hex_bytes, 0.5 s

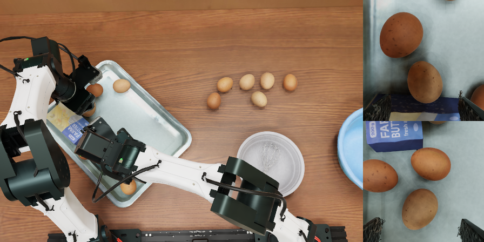R -203 821 216, -37 84 40, 73 0 68, 65. L -294 821 355, 11 98 13, 78 -1 -62, 60. Camera 898, -1 94 34, 100 1 0

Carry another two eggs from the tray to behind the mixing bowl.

7F180F81B8008008004FF8077FD7FE7F17FF8005CE
